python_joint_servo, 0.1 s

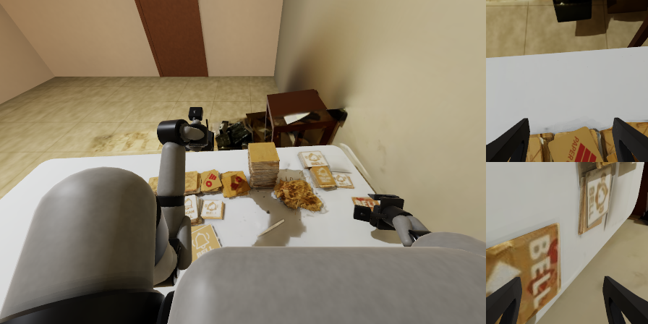R joints 43 11 48 -131 -56 -34 -45, 384 -397 55, 78 -4 -62, 62 -3 78, 59. L joints 0 9 5 -131 29 84 19, 565 215 182, 69 1 -72, 1 -100 0, 60. Torso joints 609. Base. Camera 66 59 603, 69 0 -72, 0 -100 0
right.servo_j([0.750, 0.189, 0.832, -2.286, -0.983, -0.593, -0.792])
right.gripper.move(0.059)
left.servo_j([-0.001, 0.164, 0.093, -2.282, 0.499, 1.472, 0.325])
left.gripper.move(0.060)
torso.move(0.609)
base.move(0.000, 0.000, 0.000)

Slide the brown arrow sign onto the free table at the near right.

right.servo_j([0.745, 0.189, 0.836, -2.286, -0.980, -0.596, -0.792])
right.gripper.move(0.060)
